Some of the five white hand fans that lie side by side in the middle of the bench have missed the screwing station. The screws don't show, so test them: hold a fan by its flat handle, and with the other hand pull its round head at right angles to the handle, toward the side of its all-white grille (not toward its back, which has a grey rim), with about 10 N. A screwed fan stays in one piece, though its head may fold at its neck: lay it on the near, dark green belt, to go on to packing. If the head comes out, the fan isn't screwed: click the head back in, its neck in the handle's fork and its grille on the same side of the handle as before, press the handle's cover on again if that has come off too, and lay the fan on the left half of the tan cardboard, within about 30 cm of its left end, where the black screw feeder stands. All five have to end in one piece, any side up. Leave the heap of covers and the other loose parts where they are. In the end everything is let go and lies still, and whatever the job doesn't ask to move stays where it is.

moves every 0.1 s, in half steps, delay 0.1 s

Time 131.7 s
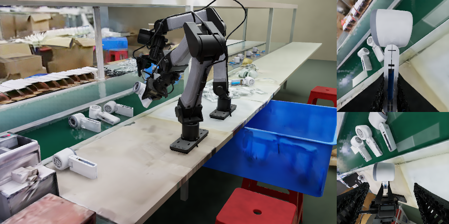C519 R478576579469588464576546547093 L475591558435566538576551540020

R465482487495502507500 L498492505
R470482491495502507500 L499494503
R474482494498502508500 L499496503
R477482495498502508500 L499496503
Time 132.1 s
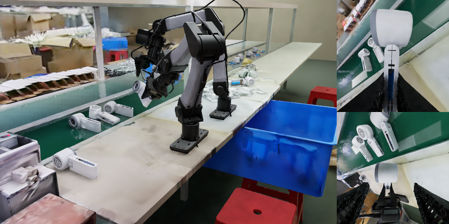C519 R477576578469588463576546546093 L475591558435565539575551541020

R477482495498500508500 L498496501
R477482496498500508500 L498496501
R480486497499500507500 L499496503
R489492497 L498496501
